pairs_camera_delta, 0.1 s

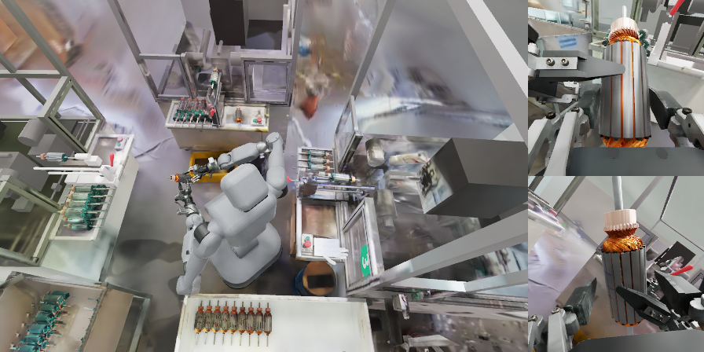R -527 24 1653, -36 -86 37, 65 -51 -56, 75. L -527 16 1664, -93 37 -3, -36 -86 37, 53. Camera 1852, 0 -50 -86

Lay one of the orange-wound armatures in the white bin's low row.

R: position x=-2 y=-3 z=+3 rotation rx=-0.1 ry=+0.0 rz=+0.0 grip=-1 | L: rotation rx=+0.0 ry=-0.1 rz=+0.1 grip=-41
